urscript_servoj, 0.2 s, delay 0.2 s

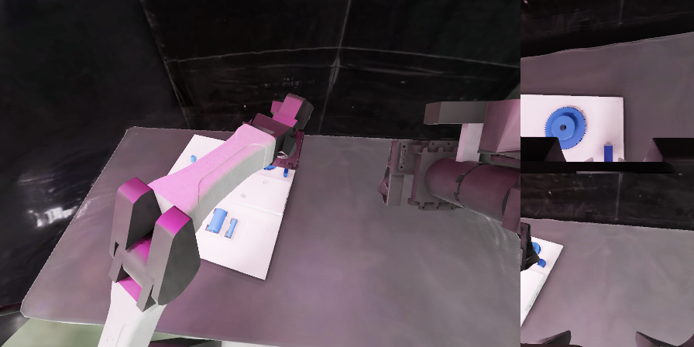R joints 1 72 70 -42 0 0, 330 -247 215, 73 1 -69, 1 -100 0, 74. L joints -33 137 124 -40 -10 -15, 494 -45 68, 58 -17 -80, -25 -97 2, 27. Camera 117 -6 566, 57 5 -82, 4 -100 -3
servoj([0.0088, 1.2509, 1.2257, -0.7327, -0.0063, -0.0038]) # right
rq_move(0) # right
servoj([-0.5749, 2.3966, 2.1628, -0.7056, -0.1773, -0.2691]) # left
rq_move(161) # left

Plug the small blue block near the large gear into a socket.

servoj([-0.5817, 2.4430, 2.2050, -0.7455, -0.1857, -0.2836]) # left
rq_move(163) # left
